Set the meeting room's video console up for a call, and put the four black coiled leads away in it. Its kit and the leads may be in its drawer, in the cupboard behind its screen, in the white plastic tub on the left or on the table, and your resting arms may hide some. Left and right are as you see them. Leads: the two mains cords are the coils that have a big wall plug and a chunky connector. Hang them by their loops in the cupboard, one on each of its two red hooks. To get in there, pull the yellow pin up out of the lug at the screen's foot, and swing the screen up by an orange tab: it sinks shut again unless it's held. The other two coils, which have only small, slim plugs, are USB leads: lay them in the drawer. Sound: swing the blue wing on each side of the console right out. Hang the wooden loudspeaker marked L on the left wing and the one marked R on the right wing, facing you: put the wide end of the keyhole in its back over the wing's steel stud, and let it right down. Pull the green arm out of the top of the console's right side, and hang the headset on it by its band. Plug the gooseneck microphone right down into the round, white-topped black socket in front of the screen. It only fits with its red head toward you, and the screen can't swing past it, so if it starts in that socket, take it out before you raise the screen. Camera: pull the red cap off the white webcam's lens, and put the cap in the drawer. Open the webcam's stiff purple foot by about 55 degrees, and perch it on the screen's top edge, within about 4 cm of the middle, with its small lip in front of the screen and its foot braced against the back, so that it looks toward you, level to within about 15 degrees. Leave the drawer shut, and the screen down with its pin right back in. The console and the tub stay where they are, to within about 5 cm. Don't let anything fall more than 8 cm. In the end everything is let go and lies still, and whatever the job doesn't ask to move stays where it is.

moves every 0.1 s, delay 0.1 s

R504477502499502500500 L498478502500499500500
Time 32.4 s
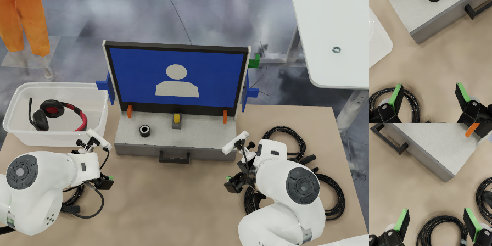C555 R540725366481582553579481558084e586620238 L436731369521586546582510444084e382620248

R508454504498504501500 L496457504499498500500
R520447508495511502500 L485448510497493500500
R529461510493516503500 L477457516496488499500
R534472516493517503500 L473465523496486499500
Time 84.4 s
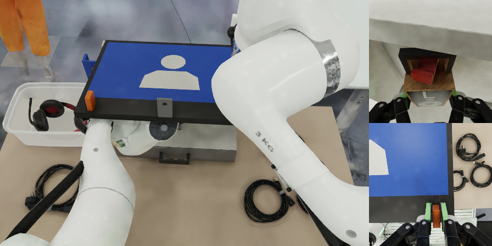C555 R529641361501598522600501493013e579620249 L470708436480550584597501523057e444654275

R500504498 L500497500
R500504498 L500497500
R500504498 L500497491501502500490
R500504498 L499497482500504500490
R500505498 L498500474500506499490
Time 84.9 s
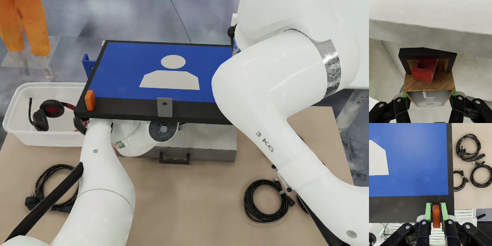C555 R529641361501597522600501493013e579620249 L470707434481550585598501521057e444653273

R500505498 L497503473500507499490
R500506498 L497505470500510500490
R500504498 L497506465500512500490
R500502499 L497507466500511499490
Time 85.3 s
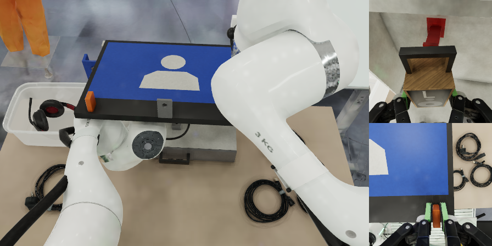C555 R529642361501598522600501493013e579620249 L469706424489550586599501512057e442647265

L489506469500508499490
L483503471500505500490
L480501471500504500490
L479500471500503499490
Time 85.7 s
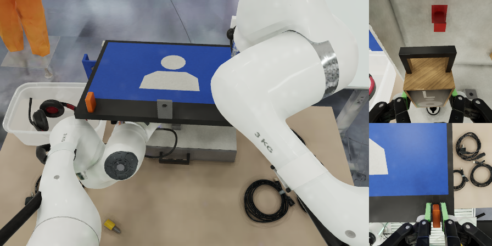C555 R529642360501598521600501493013e579620249 L464706412499550587600501501057e437641256

L478499473
L476498474500502500490
L473498481
L469497487501503499490
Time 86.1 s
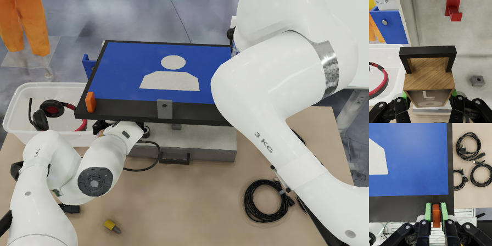C555 R529642360501598521600501493013e579620249 L454705401501550586600501499057e431636247

L470497491
L474499504
L478500517
L480499526500502500490
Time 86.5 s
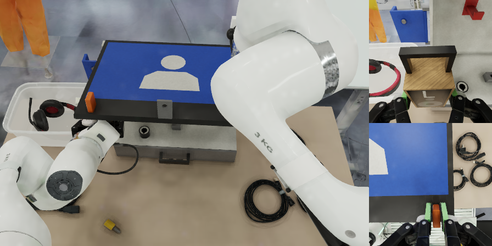C555 R529642360501598521600500493013e579620249 L441703399503550586600500497057e425632246

L481501528500503499490
L485501528501503499490
L486501529
L487502529
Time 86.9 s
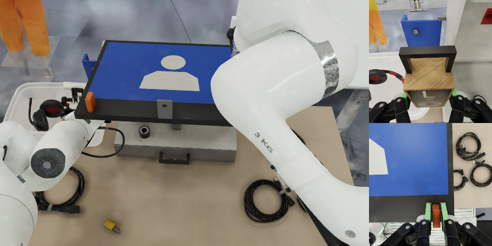C555 R529642360501598521600500493013e579620249 L431703412504550586600500495057e419630261

L488502530500502499490
L488502528
L493503518
L502504514
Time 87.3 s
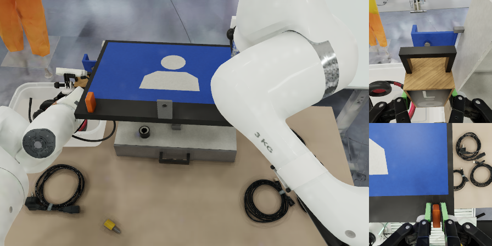C555 R529642360501598521600500493013e579620249 L425702423505550586600500495057e414630272

L506504514
L502502517
L501503514
L504504509
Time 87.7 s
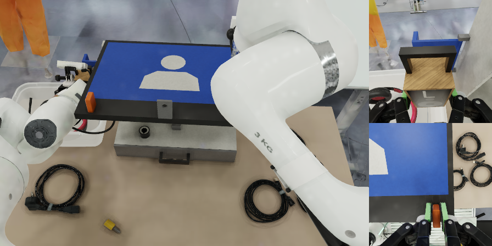C555 R529642360501598521600500493013e579620249 L424702430505550586600500494057e412631277

L504504508
L502504508
L503505507
L503505507
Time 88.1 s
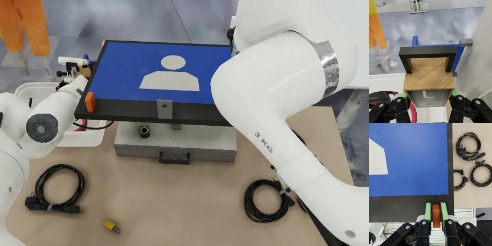C555 R529642360501598521600500493013e579620249 L424702433505550586600500494057e411632280

L503504506
L503504504
L504505501
L504506499
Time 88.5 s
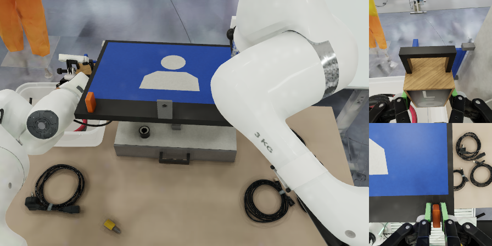C555 R529642360501598521600500493013e579620249 L424702435505550586600500494057e410632282

L503505499
L503504499
L503504499
L502503500
L501502500
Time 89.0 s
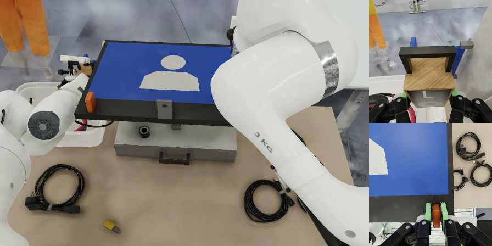C555 R529642360501598521600500493013e579620249 L425703435505550586600500494057e411633282

hold
hold
hold
hold
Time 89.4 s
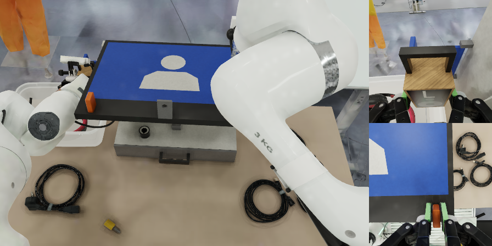C555 R529642360501598521600500493013e579620249 L425703435506550586600500494057e411633283

hold
L500501503501501500490
L500502506
L499502508
L500501507
L501500507
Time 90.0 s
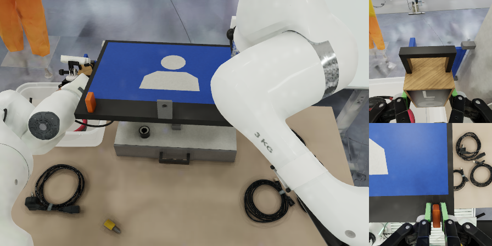C555 R529642360501598521600500493013e579620249 L425704437507549587600499493057e411634285

L500501508500501500490
L500500508
L499500508
L501500507
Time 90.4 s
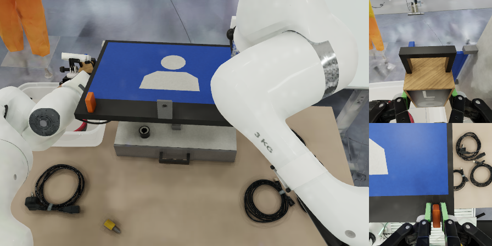C555 R529642360501598521600500493013e579620249 L425704440507549587600499492057e410635287

L501501506
L500500506
L500500507
L499499507
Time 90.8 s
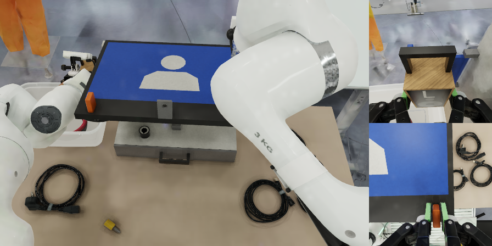C555 R529642360501598521600500493013e579620249 L426704442508549587600499492057e410636289

L500500500
L500500500
hold
hold
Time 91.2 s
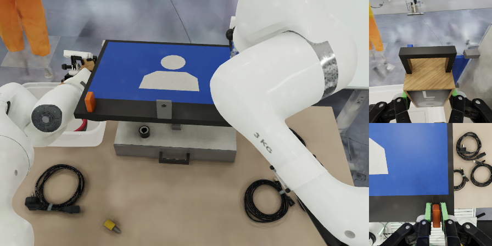C555 R529642360501598521600501493013e579620249 L426705443508549587600499492057e409636290

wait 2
L499502500
L500506499
L500505499
L501505499
L500505499
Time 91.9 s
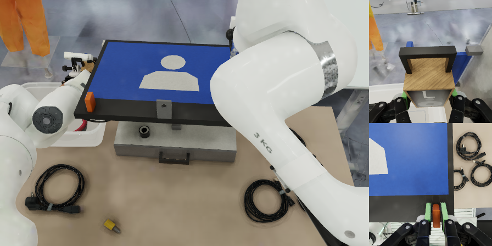C555 R529642360501598521600501493013e579620249 L426706443507549587600499492057e411637290

L501506499
L501507500
L501506500
L501507499
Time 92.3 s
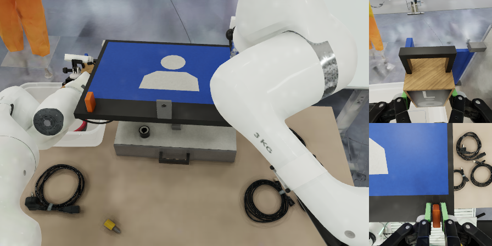C555 R529642360501598521600501493013e579620249 L425708443507549587600499492057e412638291

L500500500
hold
hold
hold
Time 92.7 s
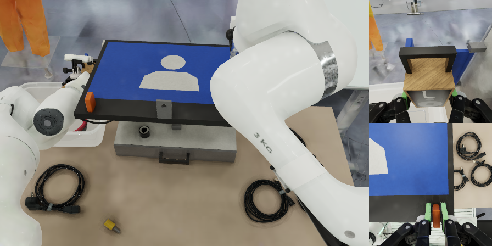C555 R529642360501598521600501493013e579620249 L425708443507549587600499492057e412638291

hold
L500500500501500500517
L500500500501500500517
L500500500501500500517
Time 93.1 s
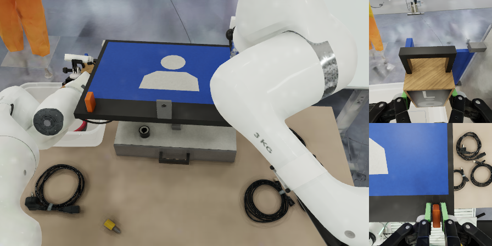C555 R529642360501598521600501493013e579620249 L425708443507549587600499492060e412638291

L500501499500500500511
hold
hold
hold
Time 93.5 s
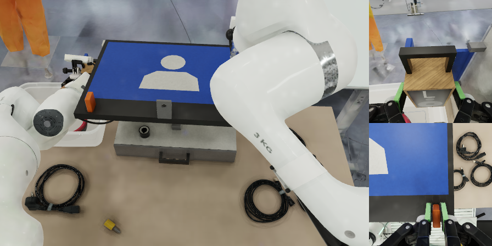C555 R529642360501598521600501493013e579620249 L425708443508548587600499492074e412638291

hold
hold
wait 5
L499493487
L498486474
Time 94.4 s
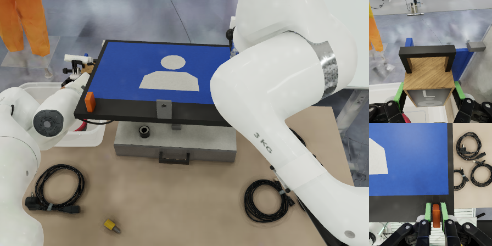C555 R529642360501598521600501493013e579620249 L425708442508548587600500492074e412637290

L499482465
L497479460499500500494
L497476457499500500494
L498474452499499500486
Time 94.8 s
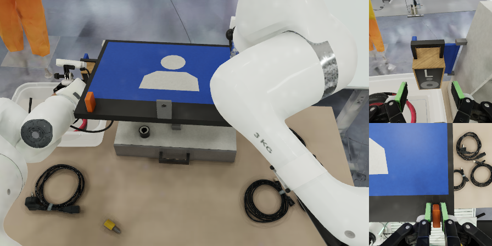C555 R529642360501598521600501493013e579620249 L424699429508548588600499491070e411630277

L498474451499499500490
L498470447499499500482e486485437
L497468440499500500490e478486429
L496476452499500499491e480490444
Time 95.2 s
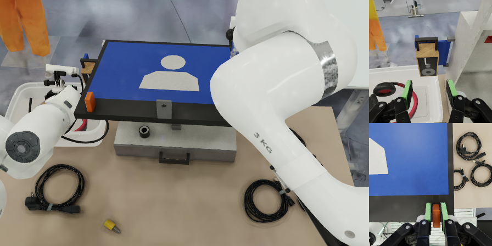C555 R529642360501598521600501493013e579620249 L424690415507548588600500492053e407625261

L497485464e483493460
L498493477e487496476
L498500491
L499502501
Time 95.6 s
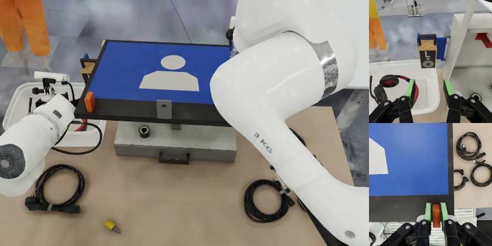C555 R529642360501598521600501493013e579620249 L423685405508548587600499491048e402623248

L500502502
L501502501
L501502501
L501502501
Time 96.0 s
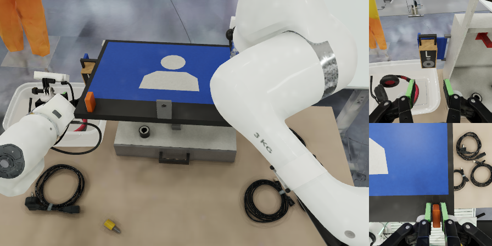C555 R529642360501598521600501493013e579620249 L422685405508548587600499491048e402622248

hold
hold
hold
L499501500499500501500e500500499
L497502499499500503500e499500498
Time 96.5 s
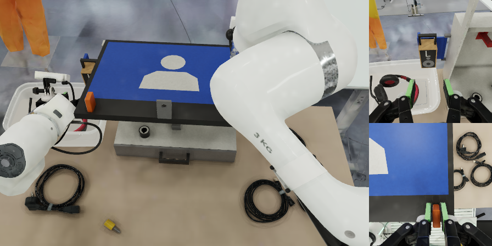C555 R529642360501598521600501493013e579620249 L422686405508548587600499492048e402622248

L494503497498501505500e498500497
L491506495497502508500e496499495
L488508493495502510500e494499493
L487510492494503512500e493499492
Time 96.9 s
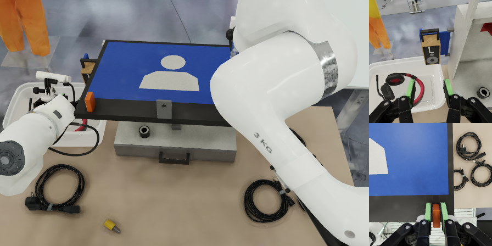C555 R529642360501598521600501493013e579620249 L420688404505552585599508489048e400622248

L485512489492504514500e492499491
L483514487491505514500e491499491
L483517485490507514500e489499491
L483519483488509515500e488499491
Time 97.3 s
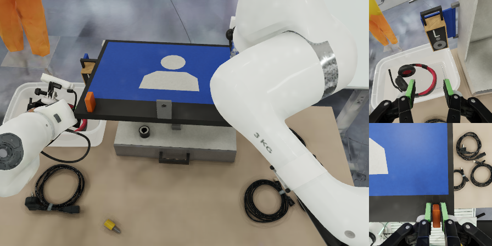C555 R529642360501598521600501493013e579620249 L413694400499562579594527481048e397622245

L483522480487510515500e486499491
L485522477486511514500e485499491
L486524474485513514500e484499491
L487526472483514513500e483499493
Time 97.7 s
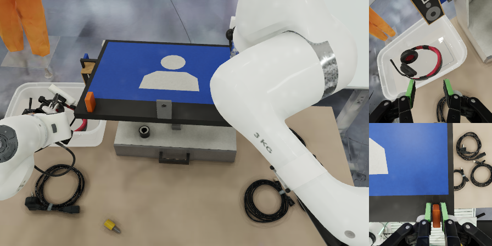C555 R529642360501598521600501493013e579620249 L406704392494575566581542460048e391621243

L489527471483515511500e483499494
L491528469482517509500e482500495
L493528466482519507500e482500496
L495526465482519506500e482500496
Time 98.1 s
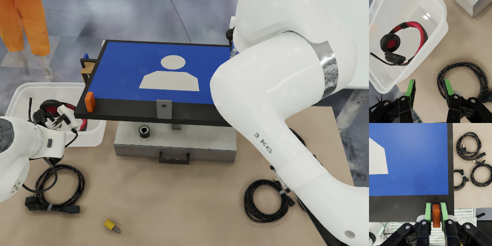C555 R529642360501598521600501493013e579620249 L401716380493588547561541432048e385621242

L498525464483519505500e483501497
L500524464484519503500e483501499
L501523465484519501500e484501500
L501520467485518500500e485501500
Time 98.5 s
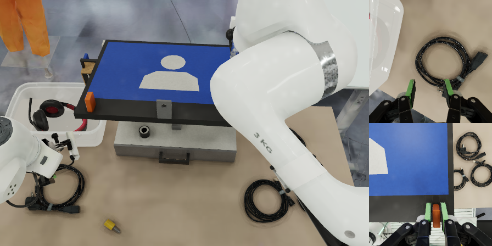C555 R529642360501598521600501493013e579620249 L399727366495597525535525410048e378621242

L502517469487517499500e487501501
L504514472489515499500e488501501
L503512475490512498500e489501501
L503509480492510498500e491501502
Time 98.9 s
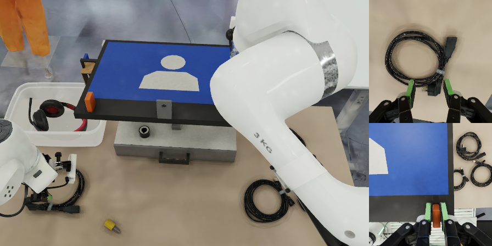C555 R529642360501598521600501493013e579620249 L399734353498600508512508401048e374621242

L503506486494508498500e494501502
L502504491496505499500e496500501
L502501496e498500500
hold
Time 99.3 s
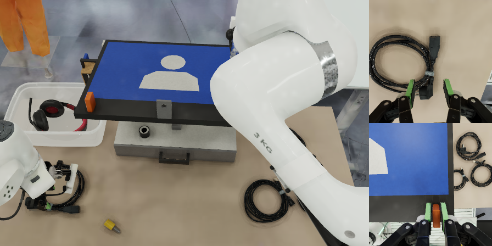C555 R529642360501598521600501493013e579620249 L399737348499600500503500400048e372621243

hold
L502501498
L502501499
hold
hold
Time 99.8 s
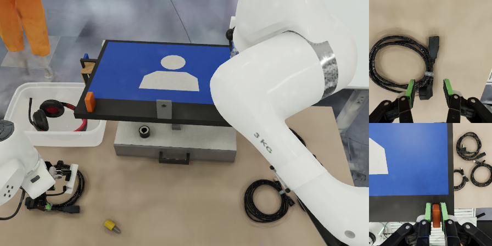C555 R529642360501598521600501493013e579620249 L399736348499600500503500400048e372621243

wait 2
L500515499
L500527498501501499500
L501529499
L501521499501502499500
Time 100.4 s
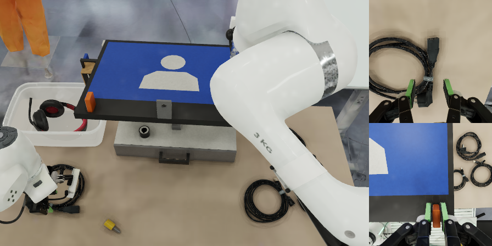C555 R529642360501598521600501493013e579620249 L399742348500600500502500400048e373621246

L501514500
L500515499
L501513500
L501509500
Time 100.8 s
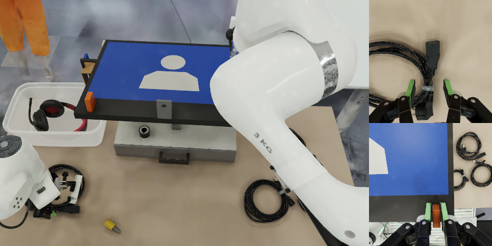C555 R529642360501598521600501493013e579620249 L400750347500600500500500400048e374621250

L501506500
L500506500
L500507500
L500508500
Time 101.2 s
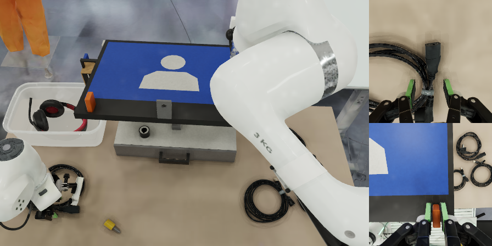C555 R529642360501598521600501493013e579620249 L400753347501600500500500400048e375621252

L501508500
L501504500
hold
L500500500500501500460
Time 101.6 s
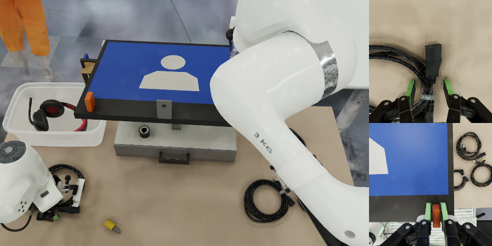C555 R529642360501598521600501493013e579620249 L400755347501600500500500400048e376621254

L500500500500501500460
L500500500500500500460
L500500500500500500464
L500500499500500500473
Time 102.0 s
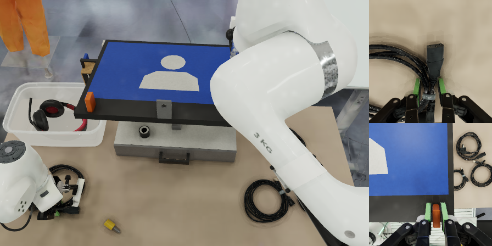C555 R529642360501598521600501493013e579620249 L400755348501600501500501400027e376621254

L500500498500500500475
L500500498500500500476
L500500499500500500476
hold
